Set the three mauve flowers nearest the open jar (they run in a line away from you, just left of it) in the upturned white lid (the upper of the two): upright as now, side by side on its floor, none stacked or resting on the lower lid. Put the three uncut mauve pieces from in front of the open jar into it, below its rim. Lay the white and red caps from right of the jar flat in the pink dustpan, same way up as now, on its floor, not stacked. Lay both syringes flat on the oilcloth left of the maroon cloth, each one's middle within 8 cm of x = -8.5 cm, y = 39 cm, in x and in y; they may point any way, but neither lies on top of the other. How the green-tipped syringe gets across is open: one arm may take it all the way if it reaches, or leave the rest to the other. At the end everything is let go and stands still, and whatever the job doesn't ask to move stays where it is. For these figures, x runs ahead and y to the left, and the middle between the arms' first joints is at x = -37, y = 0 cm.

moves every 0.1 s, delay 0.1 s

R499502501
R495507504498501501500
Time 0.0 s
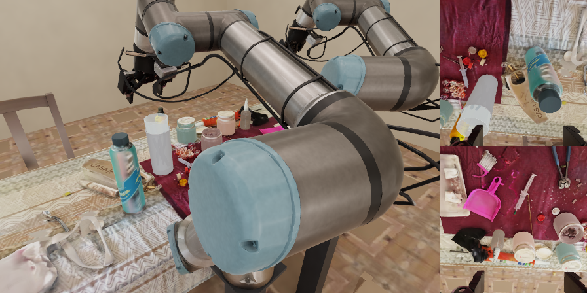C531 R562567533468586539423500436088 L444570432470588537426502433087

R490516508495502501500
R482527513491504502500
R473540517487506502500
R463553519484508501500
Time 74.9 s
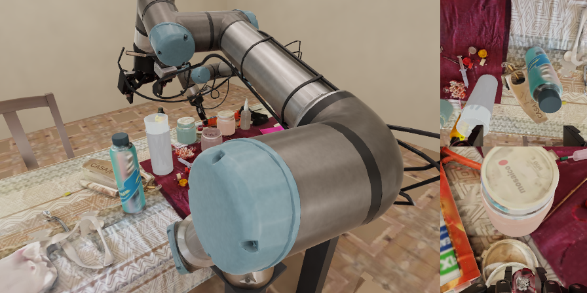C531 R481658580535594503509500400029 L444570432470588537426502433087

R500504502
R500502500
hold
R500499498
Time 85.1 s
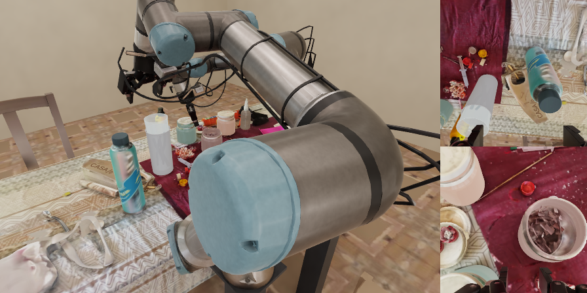C531 R469647543523597502526495404039 L444570432470588537426502433087

R486564461494467522500
R490553462495470519500
R493539469497477515500
R496525478498484510500
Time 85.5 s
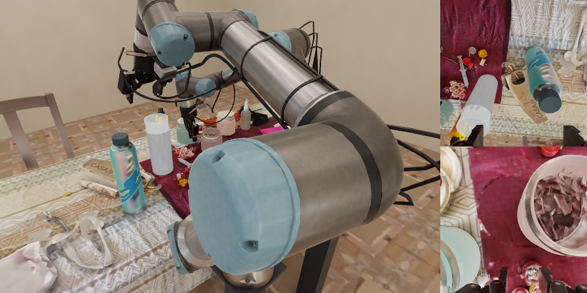C531 R466661535507600500548497413039 L444570432470588537426502433087

R498514486499491506500
R499506492500495503500
R500502495
R500500497
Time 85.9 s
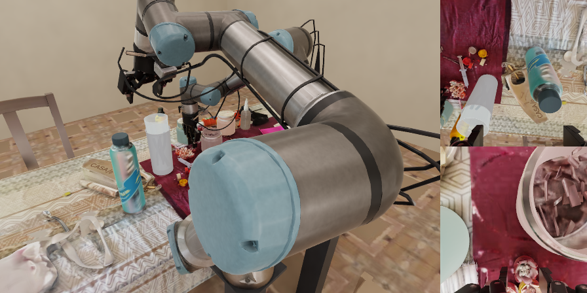C531 R466666531501600500557499418039 L444570432470588537426502433087

R500499498
hold
hold
hold
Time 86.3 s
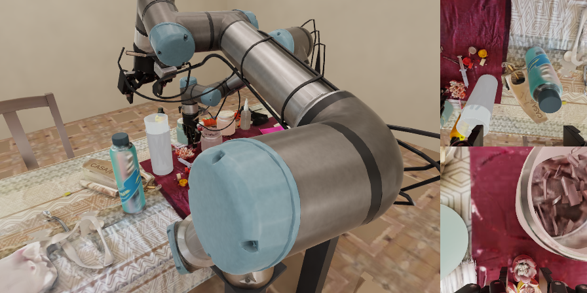C531 R465665530500600500558500418039 L444570432470588537426502433087

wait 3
R500502500
R500503500
R500504499
R500504499
R500505499
R501506499
R501506499
R501506499
R501506500
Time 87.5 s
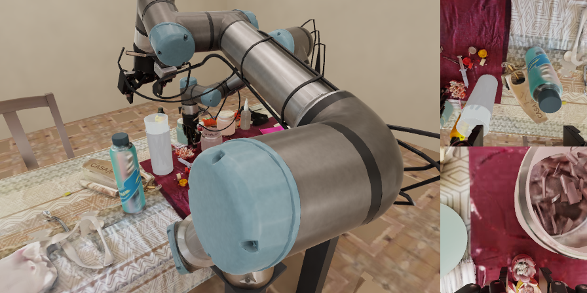C531 R466666530500600500558500418039 L444570432470588537426502433087

R500507500
R500507500
R500507500
R500507500
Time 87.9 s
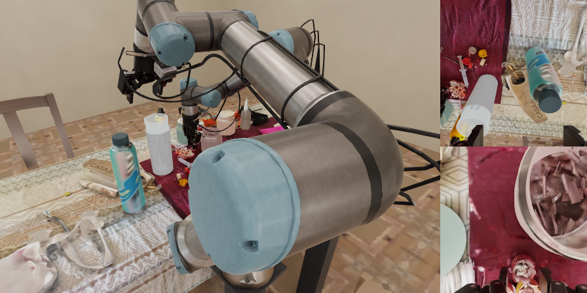C531 R466667530500600500558500418039 L444570432470588537426502433087

R501506500
R501506500
R501506500
R501507500
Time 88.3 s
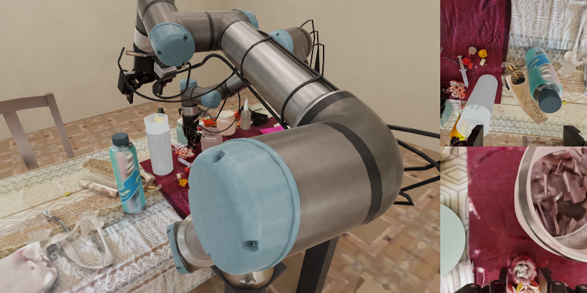C531 R466668530500600500558500418039 L444570432470588537426502433087

R500507500
R500507500
R500507500
R501506500
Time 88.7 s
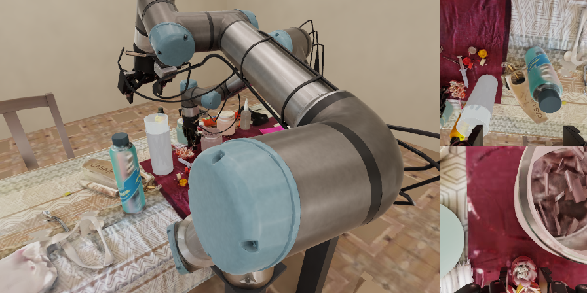C531 R465669530500600500558500418039 L444570432470588537426502433087

R501506500
R501506500
R501507500
R500507500
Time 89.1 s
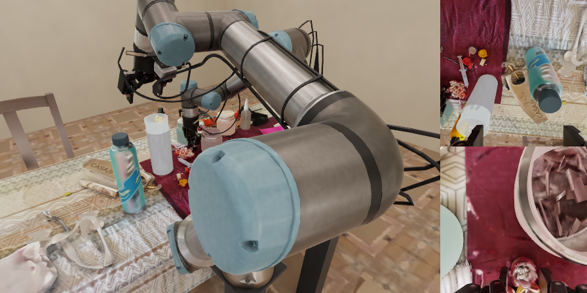C531 R466670530500600500558500418039 L444570432470588537426502433087

R500506500
R500505500
R500504500
R501504500
